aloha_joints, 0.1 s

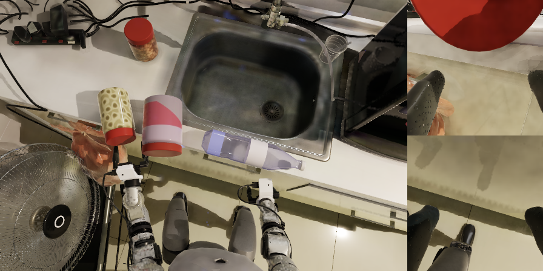R joints -18 -9 -5 78 -5 -4 5, 260 -183 -266, 59 0 -81, 8 -100 6, 78. L joints -2 6 22 33 -9 -30 -13, 336 297 -23, 97 22 5, 22 -97 1, 78. Camera 149 40 786, 29 2 -96, 8 -100 0
[-0.036, 0.100, 0.377, 0.572, -0.159, -0.528, -0.222, 1.00, -0.307, -0.150, -0.085, 1.354, -0.081, -0.077, 0.084, 0.99]

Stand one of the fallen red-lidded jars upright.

[-0.033, 0.105, 0.381, 0.568, -0.158, -0.532, -0.221, 1.00, -0.307, -0.150, -0.085, 1.354, -0.081, -0.077, 0.084, 0.99]
